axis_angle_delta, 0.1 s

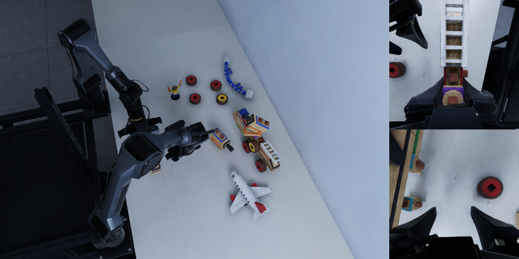R 290 -41 39, -23 29 -93, 93 35 -12, 77. L 164 18 83, 4 -26 -96, -99 -16 1, 31. Camera 180 -662 1129, 15 54 -83, 97 -26 0

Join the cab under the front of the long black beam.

right position: 0.0 0.0 0.0; rotation: 0.52 0.69 0.51 0.1; gripper: 7.7
left position: -0.2 0.2 -0.4; rotation: 0.66 0.23 -0.71 0.7; gripper: 2.0
